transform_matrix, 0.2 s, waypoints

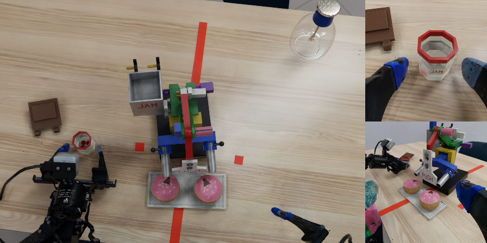R 128 -142 159, 59 81 3, 81 -59 -1, 90. L 271 214 24, 94 6 -33, 6 -100 0, 63. Camera 60 -25 895, 32 4 -95, 12 -99 0
right matrix: -0.008 0.808 0.589 0.128 -0.026 -0.589 0.808 -0.142 1.000 -0.009 0.026 0.159; gripper: 0.090
left matrix: 0.334 0.061 0.941 0.271 0.022 -0.998 0.057 0.214 0.942 0.002 -0.335 0.024; gripper: 0.063

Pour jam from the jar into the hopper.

right matrix: -0.009 0.808 0.590 0.128 -0.028 -0.590 0.807 -0.142 1.000 -0.009 0.028 0.159; gripper: 0.091
left matrix: 0.342 0.056 0.938 0.278 0.022 -0.998 0.051 0.214 0.939 0.003 -0.343 0.022
